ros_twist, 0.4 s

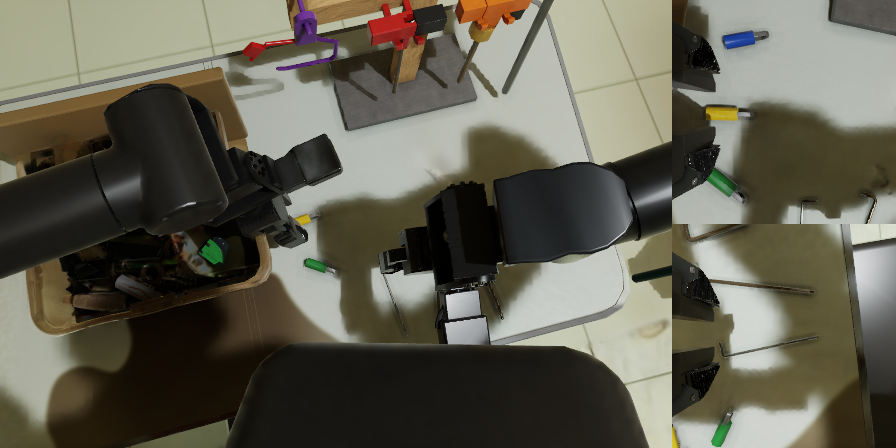R 245 -106 47, 6 8 -99, 11 99 9, 23. L 363 46 25, 7 -27 -96, -99 -15 -3, 33. Camera 156 24 780, 23 -5 -97, -23 -97 0

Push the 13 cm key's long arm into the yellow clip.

right_twist: {linear: {x: -0.022, y: 0.024, z: -0.032}, angular: {x: -0.06, y: 0.04, z: 0.16}}
right_gripper: {position: 0.022}
left_twist: {linear: {x: -0.013, y: 0.002, z: -0.009}, angular: {x: 0.02, y: 0.08, z: -0.04}}
left_gripper: {position: 0.033}
